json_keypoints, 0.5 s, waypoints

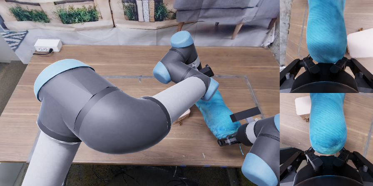R 373 -301 103, 28 9 -96, 31 -95 0, 85. L 623 -229 106, -7 -45 -89, -28 86 -42, 85. Camera 91 47 795, 58 0 -81, 1 -100 0
{"right": {"points": [339.6, -312.1, 217.4, 357.1, -251.1, 102.8, 389.4, -351.0, 102.7]}, "left": {"points": [631.1, -174.2, 212.3, 608.0, -183.2, 83.7, 637.5, -273.9, 127.7]}}

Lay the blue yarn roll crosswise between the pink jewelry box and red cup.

{"right": {"points": [339.6, -309.7, 221.8, 350.3, -246.1, 107.8, 395.4, -340.8, 107.5]}, "left": {"points": [606.4, -135.2, 216.0, 584.0, -147.0, 87.5, 625.0, -233.2, 131.1]}}
